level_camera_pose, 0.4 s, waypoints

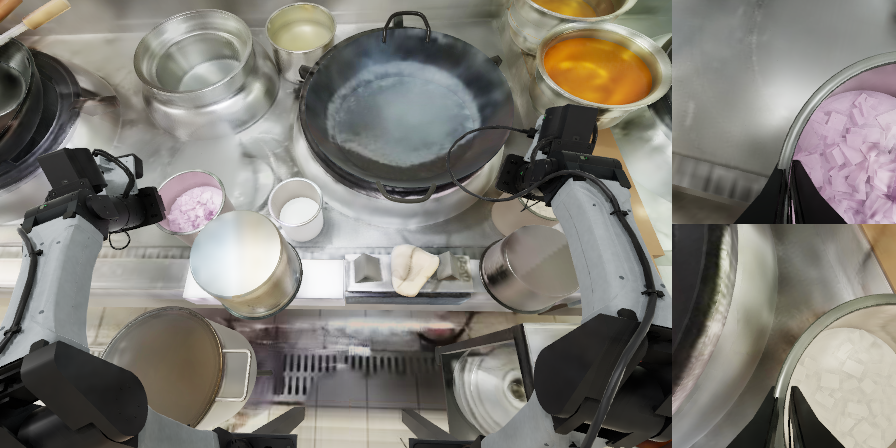R 340 566 351, 21 84 50, 93 0 -38, 9. L -404 562 308, -11 84 53, 97 -2 24, 5. Camera 709, -4 91 42, 100 5 0
R585641338521584550593500462009 L399641327489584553597498524005

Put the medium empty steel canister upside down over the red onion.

R590638333522582553592500460000 L405637337488581557598500521000
